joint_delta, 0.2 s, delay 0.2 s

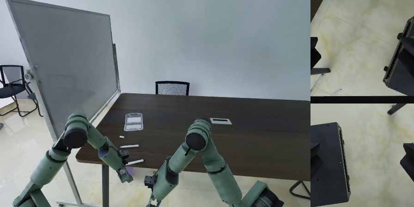R joints 144 -104 -104 -96 35 122 -20, 417 27 137, 6 40 -91, 99 -14 1, 75. L joints 41 94 -64 -106 -39 115 -2, 533 119 137, 16 -38 -91, -92 -39 0, 75. Torso joints 552. Base. Head 0 28. Camera 97 3 703, 89 0 -46, 0 -100 0

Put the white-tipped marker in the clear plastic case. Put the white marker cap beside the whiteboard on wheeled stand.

B520498507
